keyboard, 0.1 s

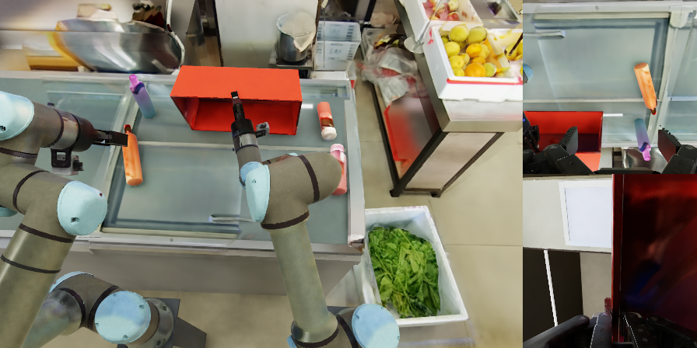R -96 781 805, -22 -17 96, 1 98 18, 10. L -387 617 480, 4 86 51, -100 1 7, 87. Camera 1056, 0 85 53, 100 0 0

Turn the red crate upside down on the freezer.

R> f1 s3 x10
